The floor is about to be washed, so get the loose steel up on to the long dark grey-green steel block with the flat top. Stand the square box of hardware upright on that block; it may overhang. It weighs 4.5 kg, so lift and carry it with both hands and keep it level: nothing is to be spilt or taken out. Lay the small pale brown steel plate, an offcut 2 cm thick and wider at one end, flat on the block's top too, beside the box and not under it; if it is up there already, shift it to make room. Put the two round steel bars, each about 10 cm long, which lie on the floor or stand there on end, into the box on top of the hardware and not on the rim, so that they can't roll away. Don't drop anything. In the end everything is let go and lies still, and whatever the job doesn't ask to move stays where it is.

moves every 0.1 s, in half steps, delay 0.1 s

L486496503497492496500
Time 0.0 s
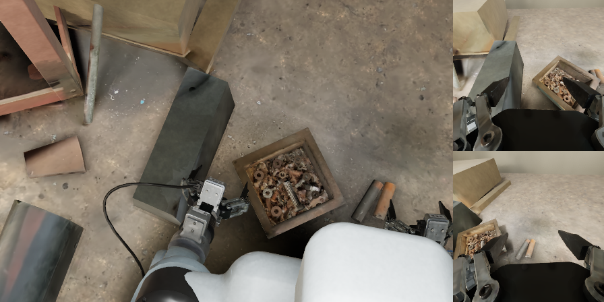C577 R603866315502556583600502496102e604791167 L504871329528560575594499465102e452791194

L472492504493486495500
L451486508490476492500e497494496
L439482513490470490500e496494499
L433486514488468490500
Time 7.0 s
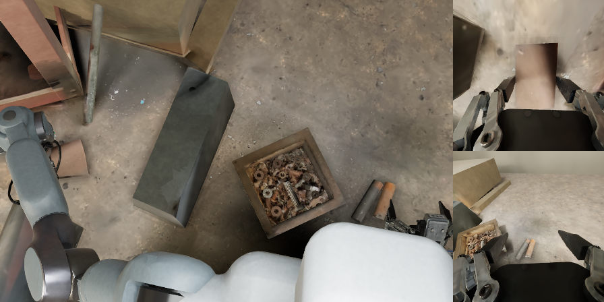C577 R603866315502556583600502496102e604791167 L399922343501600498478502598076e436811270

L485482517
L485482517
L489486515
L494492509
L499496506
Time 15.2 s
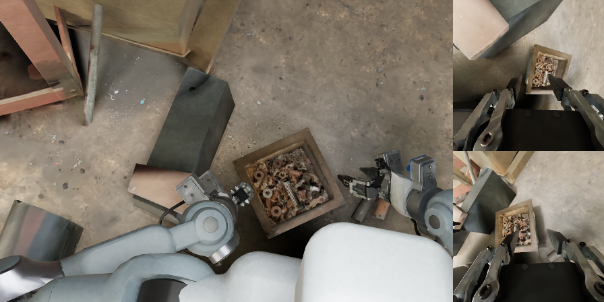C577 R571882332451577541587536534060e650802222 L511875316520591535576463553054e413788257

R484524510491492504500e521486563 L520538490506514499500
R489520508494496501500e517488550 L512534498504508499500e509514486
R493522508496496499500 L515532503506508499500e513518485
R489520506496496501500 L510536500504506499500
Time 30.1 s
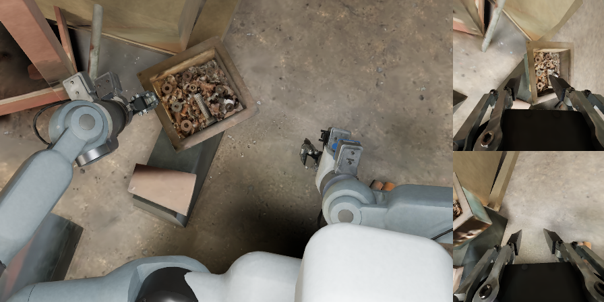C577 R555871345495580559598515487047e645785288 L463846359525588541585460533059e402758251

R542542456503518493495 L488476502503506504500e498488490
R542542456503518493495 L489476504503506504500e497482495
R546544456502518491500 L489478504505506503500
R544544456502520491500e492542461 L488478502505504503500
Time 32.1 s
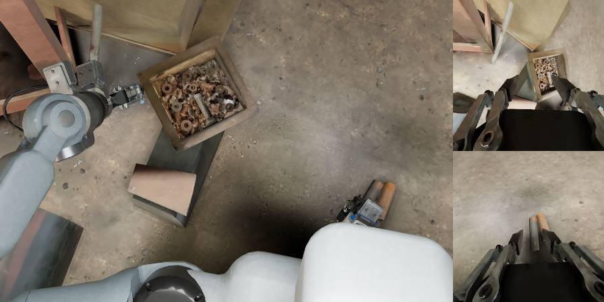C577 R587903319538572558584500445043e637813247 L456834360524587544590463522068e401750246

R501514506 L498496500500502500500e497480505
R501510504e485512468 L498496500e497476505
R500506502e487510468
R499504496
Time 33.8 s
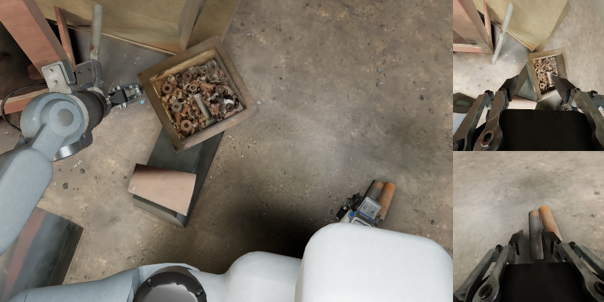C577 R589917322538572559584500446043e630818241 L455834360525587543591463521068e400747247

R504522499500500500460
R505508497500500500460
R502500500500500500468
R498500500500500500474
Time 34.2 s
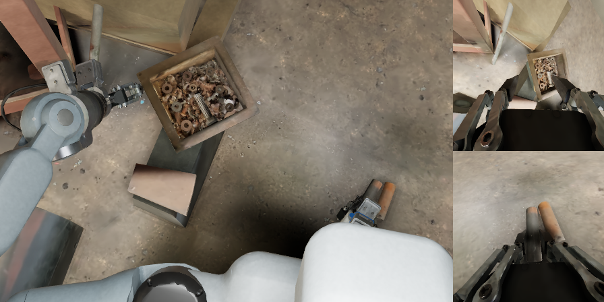C577 R590921322538572559584500446027e628819241 L455834360525587543591463521068e400747247

R498500500500500500473
R498500500500500500473
R498488500
R498476500
R498456502
R499442506e518492478
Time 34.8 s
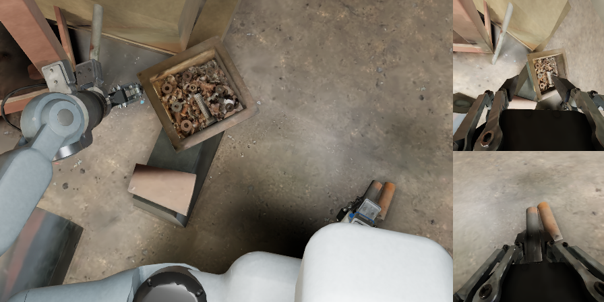C577 R590919321538572558584499446027e629818240 L455834360525587543591463521068e400747247

R498456509e508496480
R497480507
R503494504
R505496505
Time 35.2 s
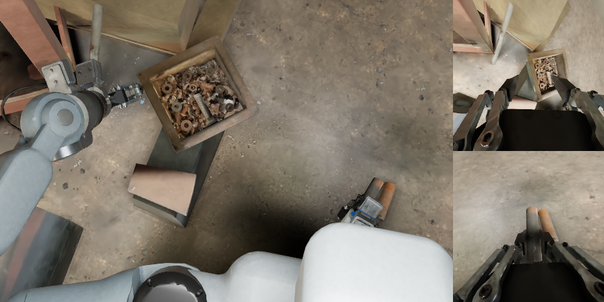C577 R589913322537572558584500446027e631817238 L455834360525587543591463521068e400747247

R505496505
R505496505
R503496504
R500496502
hold
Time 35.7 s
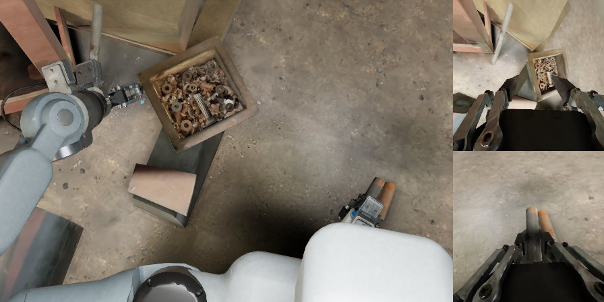C577 R590913322538572558584499446027e631817238 L455834360525587543591463521068e400747247

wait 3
R491478506502492500490
R480456512502486500490
R461428520500474500490
R447408528500466500490e531482493
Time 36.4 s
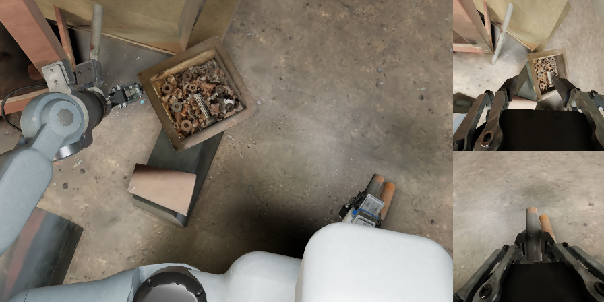C577 R588907324534571561588499452027e634816238 L455834360525587543591463521068e400747247

R439398531502464500490e527482492
R435400530502466500490
R429402533502464500490
R427402540502462500490
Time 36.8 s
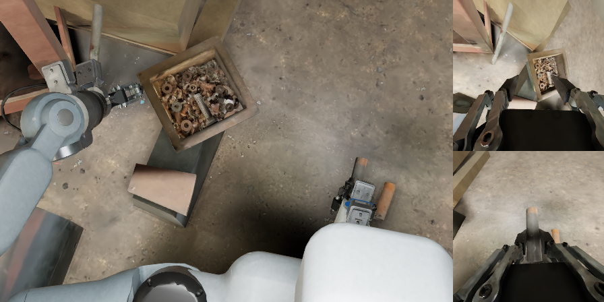C577 R577888330520571568597496476027e640812239 L455834360525587543591463521068e400747247

R420412539502462500490e506494521
R419418542502462500490e499500523
R426434536500468502490
R434442536502474502490
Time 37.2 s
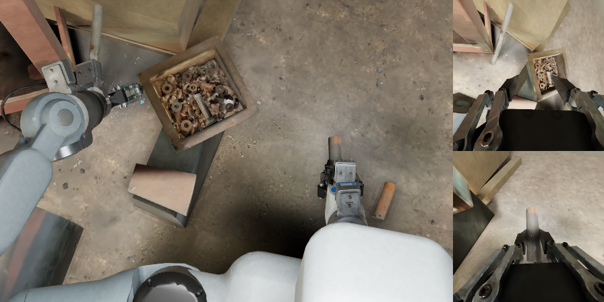C577 R562872337502571571600495503027e642810245 L455834360525587543591463521068e400747247

R438454534502476500490
R437460530500476500490
R437462530500476500490
R437462532502478500490
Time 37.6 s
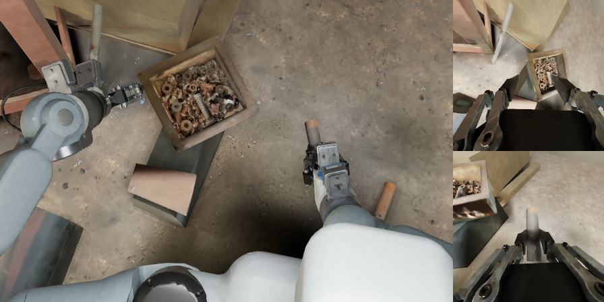C577 R552865343492571570598494518027e641810252 L455834360525587543591463521068e400747247

R437464530502478500490
R438468527500478500490e496474578
R441468531500478500490e498464588
R442464537502478498490
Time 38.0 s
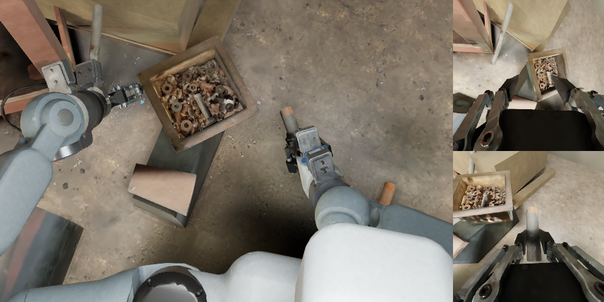C577 R538857349480570568594494535027e638807265 L455834360525587543591463521068e400747247

R441470533502476498490
R439472531500476500490e487462576
R441476533500478498490e487452582
R440472537502478498490
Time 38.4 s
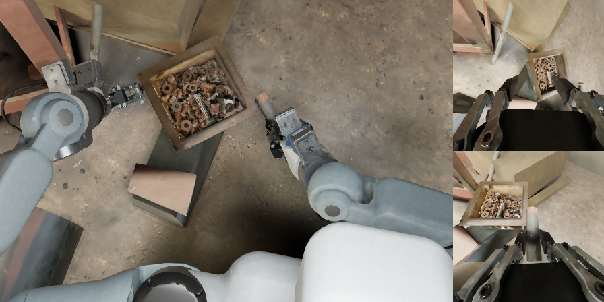C577 R528852354470571564587493548027e637801278 L455834360525587543591463521068e400747247

R438480534502476498490
R440486535502476498490e476448572
R440494537502478498490e473440575
R441498541502478498490
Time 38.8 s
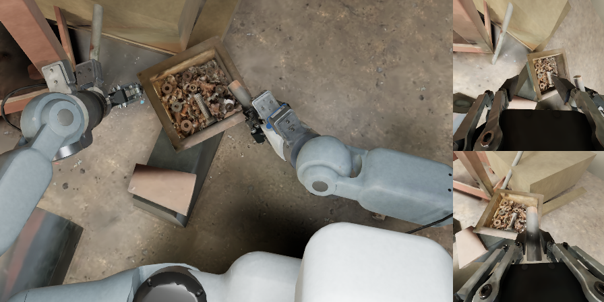C577 R514847361459571558576491564027e632792293 L455834360525587543591463521068e400747247

R442514537500478498490
R447526538501480496490e459452558
R454540536501484496490e456452554
R462542533502488498490
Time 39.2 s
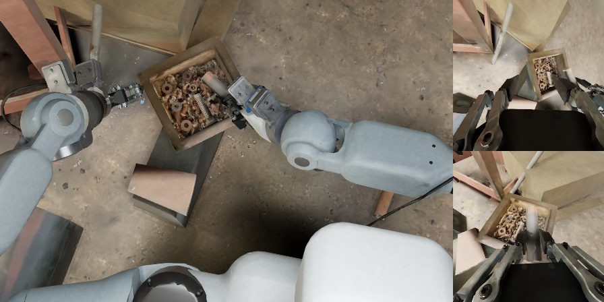C577 R501850367451571551565490575027e625783304 L455834360525587543591463521068e400747247

R480534523500494498490
R489532515e477482519
R488528513e479480519
R490530510500498500490
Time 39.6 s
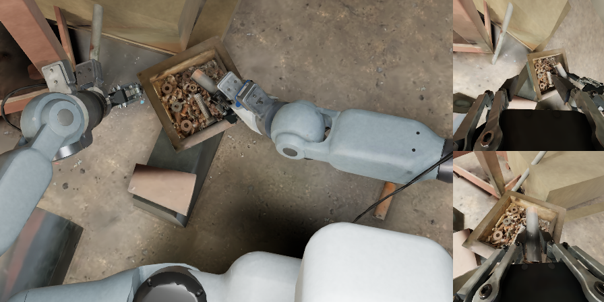C577 R497857371450571549562490578027e619779309 L455834360525587543591463521068e400747247

R492526510
R494520509
R493516506
R494516501
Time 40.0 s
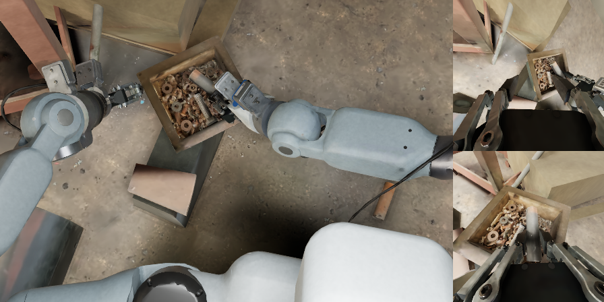C577 R496862372450571549561490578027e617779310 L455834360525587543591463521068e400747247

R495516503e489494506
R495516503e489494506
R495512503
R497504505
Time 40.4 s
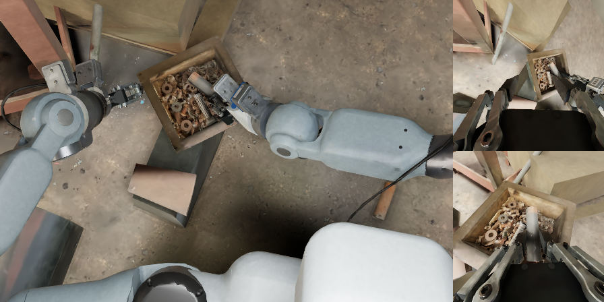C577 R495865372450572548561490579027e615779311 L455834360525587543591463521068e400747247

R496502503
R494500501
R494500501
R494500499
R496500501
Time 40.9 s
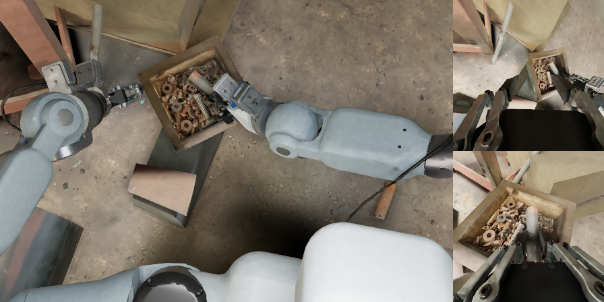C577 R495865373450571549561490578027e615779311 L455834360525587543591463521068e400747247

hold
hold
R498500498500498500514
R498500498500498500513
R500498502500500500512
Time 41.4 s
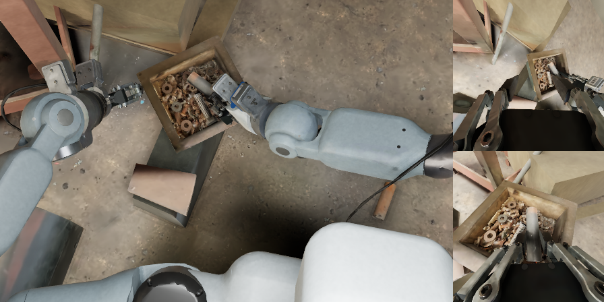C577 R495865373449571548561490579031e615779311 L455834360525587543591463521068e400747247

R506504499
R506504499
R504504497
R504504499
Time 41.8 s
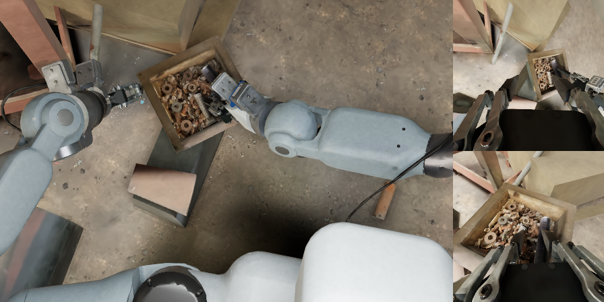C577 R494864373449571549561490579039e615779311 L455834360525587543591463521068e400747247

hold
R512484489
R522464479
R533442471502502500500
R537434464502506502500
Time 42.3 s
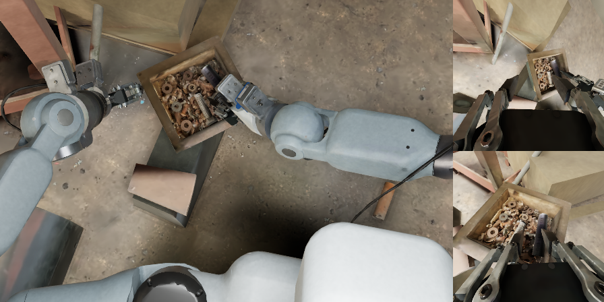C577 R499861371450572549562490578039e619777310 L455834360525587543591463521068e400747247

R542448458501510504500
R547462460499514504500
R551478461498518502505e543494479
R551484459498520502505e537496480
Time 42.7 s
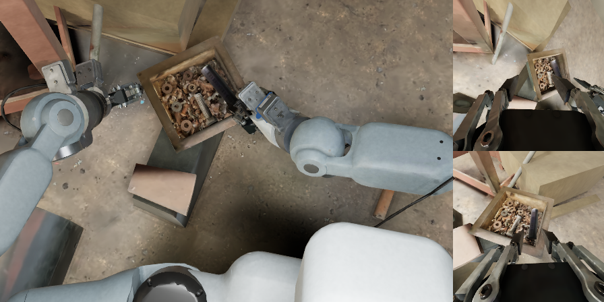C577 R510852365455571554569490571039e630776306 L455834360525587543591463521068e400747247

R553496458500520502506
R555504460498522502500
R555514458498522502500
R553516460499520504500
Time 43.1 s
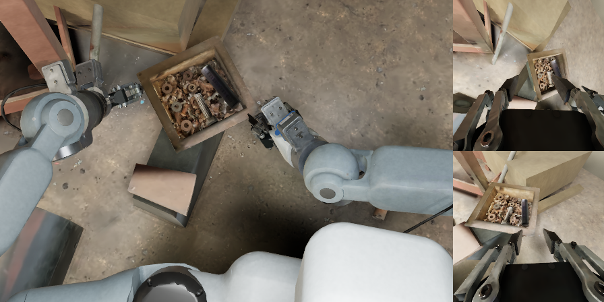C577 R522852358464571561580491559045e637778300 L455834360525587543591463521068e400747247

R553522460499520504500
R556526464498522502500
R551530463498520502505
R552530465498520502505e520534451
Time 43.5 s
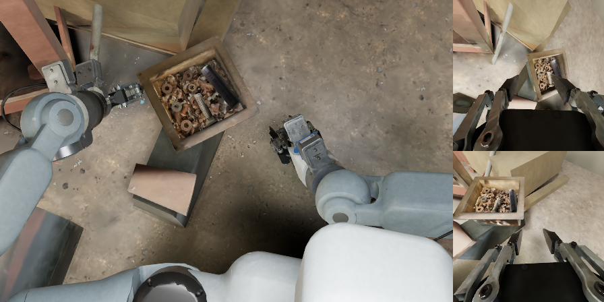C577 R532855352471570565588492547045e642782293 L455834360525587543591463521068e400747247

R552534465498520502505e520536447
R550534467498522502500
R551536469498522502500
R551536469500520502500
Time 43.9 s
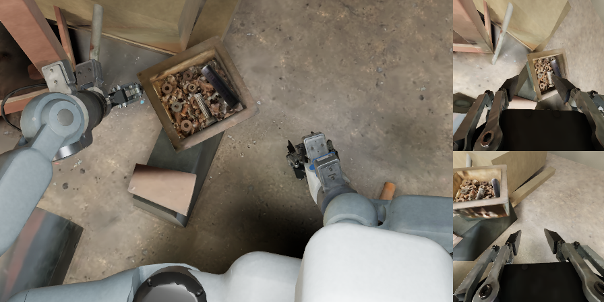C577 R544862346481570568594493533051e646788284 L455834360525587543591463521068e400747247

R552538467498520502500
R552538465498520502500
R553536469500522502500e511526447
R552540467498522502500e510528443
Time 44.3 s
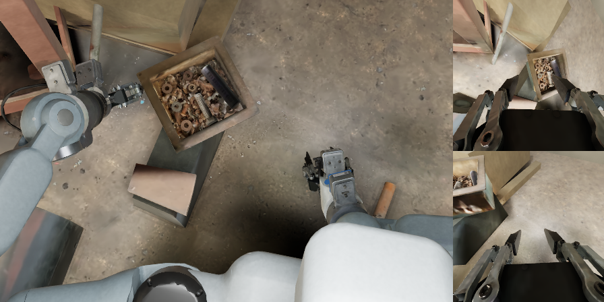C577 R556869340491570571598495517051e649792275 L455834360525587543591463521068e400747247

R555540470498522502506
R558536474500522500506
R557538472500522500505
R555538470498522502500
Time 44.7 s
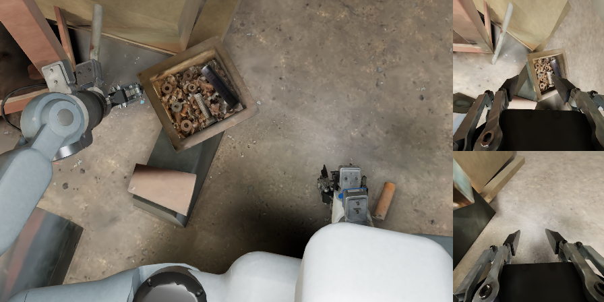C577 R566877333501570571600497502056e651796265 L455834360525587543591463521068e400747247

R557538470498522502500e507516445
R556536474500520500500e506518442
R557540470498522500500
R557538472500522502500
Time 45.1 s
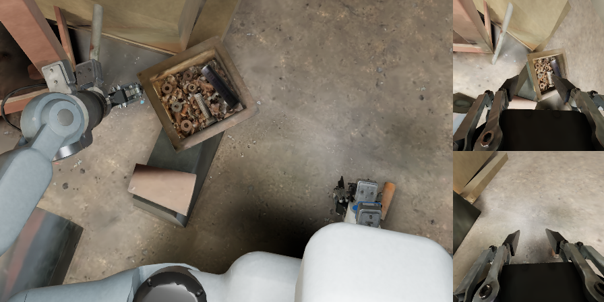C577 R577884327510571570599498487057e652798256 L455834360525587543591463521068e400747247

R557536472500522502505
R557538472498522500505
R557536472500522500505e498512453
R555536472500520500500e500512449
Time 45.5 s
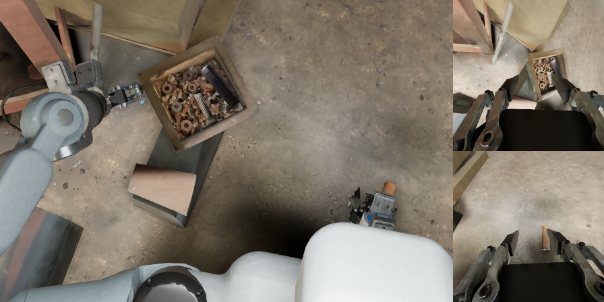C577 R587890322519571568597500474060e653799251 L455834360525587543591463521068e400747247

R537526480498514500500
R525524493500510500500
R522528497502508502500
R521532494500506500500
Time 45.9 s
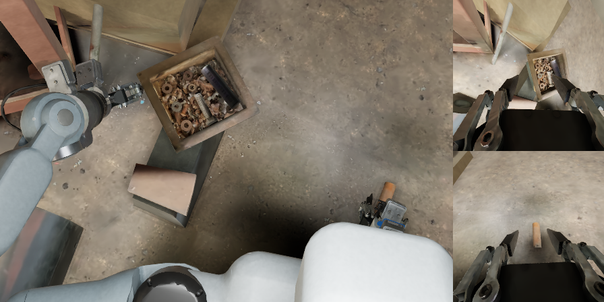C577 R596896318526571565593500463062e652801244 L455834360525587543591463521068e400747247

R517524494500506500500
R509520502e490512482
R503520504e490512482
R503518504
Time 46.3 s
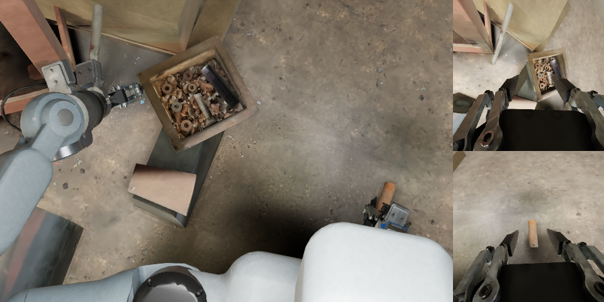C577 R599901317528571564592500460062e651802242 L455834360525587543591463521068e400747247

R503514505
R501514506
R501516504
R501512504
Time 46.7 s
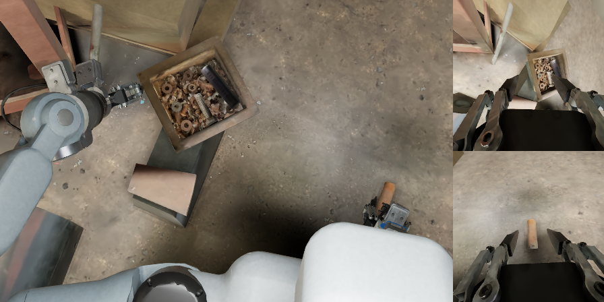C577 R599904318528571564592500461062e650803242 L455834360525587543591463521068e400747247

R500506502
hold
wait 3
R502520510
R506540517
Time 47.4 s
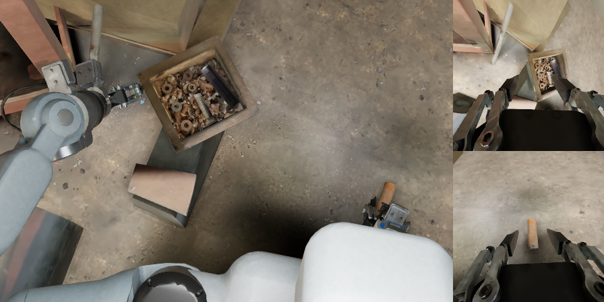C577 R599906319528571564592500460062e649804242 L455834360525587543591463521068e400747247

R512558518500498498500
R513564516
R512542510
R509530504
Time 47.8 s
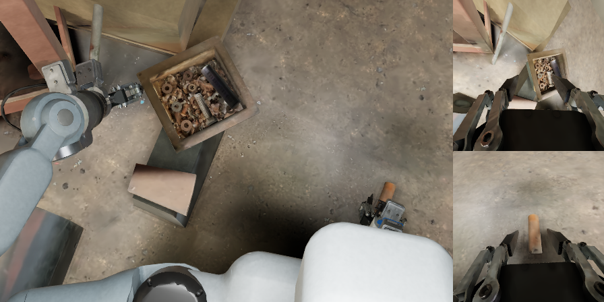C577 R600916322527571565592500462062e645808243 L455834360525587543591463521068e400747247

R502530502e485512489
R502522500500498500460e489510488
R504510497498498500460
R504502501500500500460
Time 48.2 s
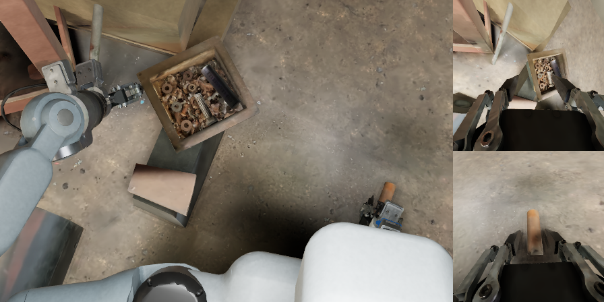C577 R600921322526572565592500462044e643810242 L455834360525587543591463521068e400747247

R504500501500500498465
R502498500500500500472
R500500500500500500472
R500500502500500500472
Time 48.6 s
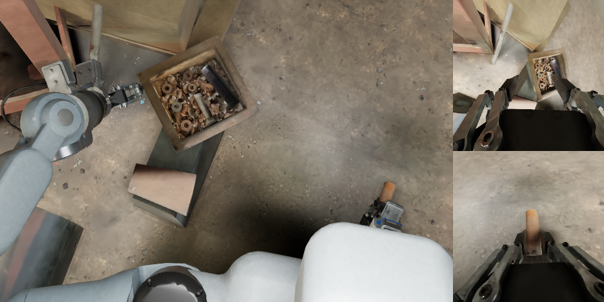C577 R601921322526572565592500462028e643809242 L455834360525587543591463521068e400747247

R500486502
R500476500
R498456502
R495442507
R494456509
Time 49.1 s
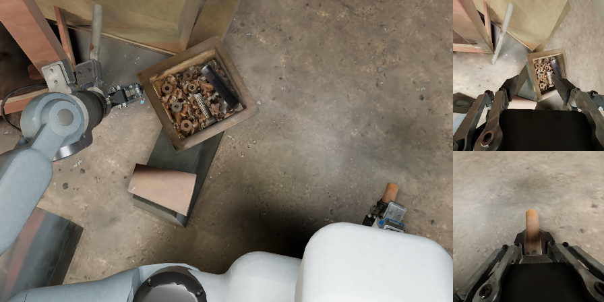C577 R602916321527572563592499461028e646808242 L455834360525587543591463521068e400747247

R492480510
R495492507
R497494507
R497494507
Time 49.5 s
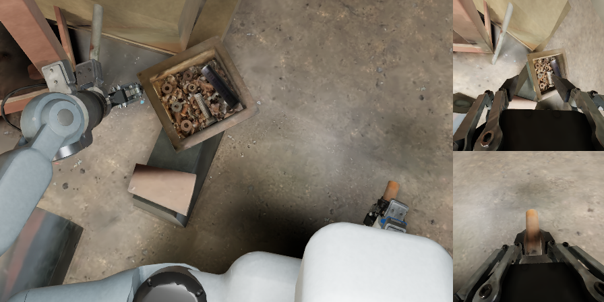C577 R601913321527572564592500462028e647806242 L455834360525587543591463521068e400747247

R497494507
R497494505
R499496504
hold
hold
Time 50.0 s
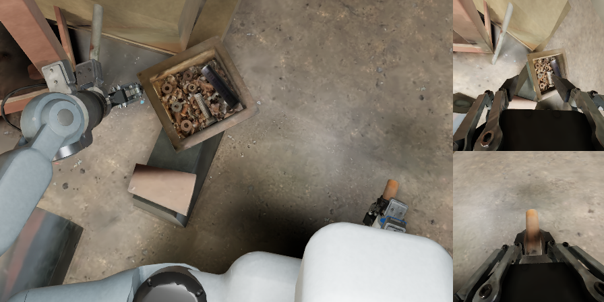C577 R601912322527572564592500462028e647806242 L455834360525587543591463521068e400747247

hold
hold
R487480505500496502490
R473458510499490504490
R450426517500484510490
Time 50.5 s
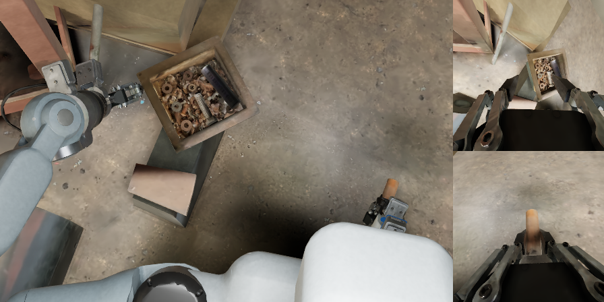C577 R600910322525572565593500464028e649805242 L455834360525587543591463521068e400747247

R437408519499480515490
R425400524499478516490
R422398527501478516490e522476497
R418404527499478515490e512486499
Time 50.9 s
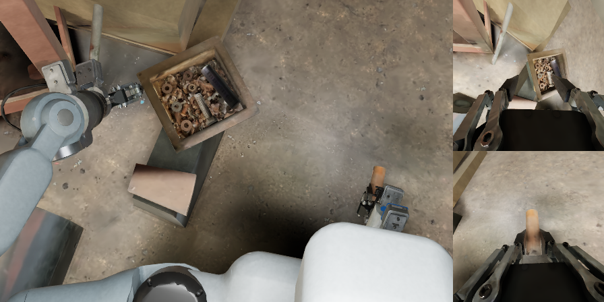C577 R588893327510574566597508477028e655798243 L455834360525587543591463521068e400747247

R416408528499480515490
R412416531501480516490
R415424532501480516490
R424440528501482512490
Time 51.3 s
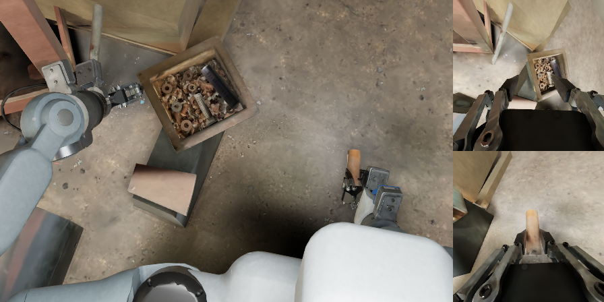C577 R574878331495575566598516490028e657796245 L455834360525587543591463521068e400747247

R430448527500486510490
R433458522500486510490
R434460524500486510490e479518519
R434462524500486510490e475522519
